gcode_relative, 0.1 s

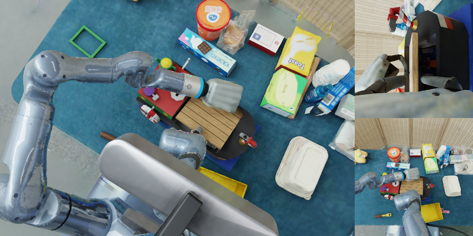R 342 28 194, 83 -36 -42, -45 1 -89, 25, tips -14 102 116, -28 126 134, -31 81 85, -49 78 81, -63 79 64. L 464 27 150, -8 -2 -100, 25 -97 0, 0, tips 12 103 106, 34 111 129, 29 80 71, 47 78 67, 63 84 55. Camera 216 14 1083, 14 10 -99, 58 -82 0

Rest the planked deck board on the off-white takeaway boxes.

T1 G91 G1 X2.1 Y0.2 Z-0.9 A0.0 B0.0 C0.0 S22.3
